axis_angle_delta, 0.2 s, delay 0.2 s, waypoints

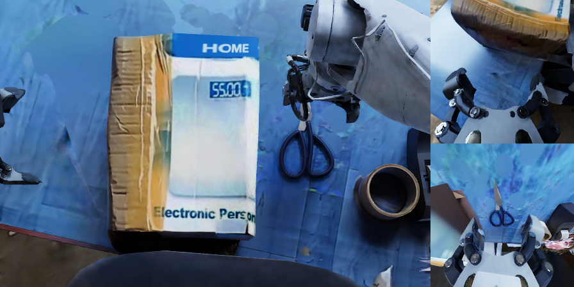R 488 -156 71, -1 0 -100, -6 -100 0, 99. L 390 272 130, 27 -78 -56, -95 -32 0, 120. Camera 171 -11 965, 26 2 -97, 6 -100 0

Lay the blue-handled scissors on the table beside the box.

right position: 0.1 -2.2 4.2; rotation: 0.00 -0.99 -0.11 0.5; gripper: 12.0
left position: 0.1 0.0 -0.1; rotation: -0.63 0.77 -0.04 0.3; gripper: 12.0
